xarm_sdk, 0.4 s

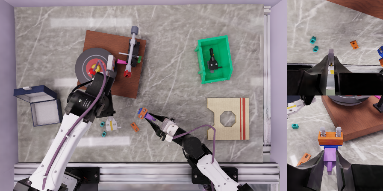R 270 -17 98, 51 85 -12, 86 -52 -2, 20. L 296 142 116, -2 -5 -100, 14 -99 5, 10. Camera 359 1 856, 0 1 -100, 0 -100 -1
right.set_servo_cartesian([270.0, -17.0, 97.8, -172.4, -83.0, 51.4])
right.set_gripper_position(199)
left.set_servo_cartesian([295.7, 142.0, 116.4, 177.2, 1.6, 8.0])
left.set_gripper_position(95)

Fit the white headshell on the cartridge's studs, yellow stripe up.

right.set_servo_cartesian([270.1, -17.0, 97.8, -172.5, -83.1, 51.4])
right.set_gripper_position(0)
left.set_servo_cartesian([301.4, 106.1, 135.8, 178.5, 6.9, 32.4])
left.set_gripper_position(0)
